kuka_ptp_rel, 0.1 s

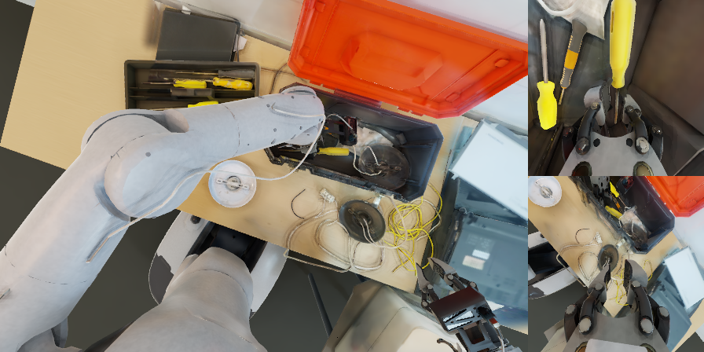R joints -20 14 23 -125 -15 -38 33, 349 -290 301, 39 55 -74, 88 -45 14, 21. L joints -4 -93 55 -50 -36 -25 -30, 452 -19 39, -6 -39 -92, -83 -49 27, 10. Camera 373 93 770, -9 -4 -100, 53 -85 -1

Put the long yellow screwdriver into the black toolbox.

R: GRIP(21.0)
L: PTP_REL {A1 0.71, A2 -0.62, A3 0.00, A4 1.53, A5 -0.43, A6 -0.15, A7 -1.39}
L: GRIP(0.0)
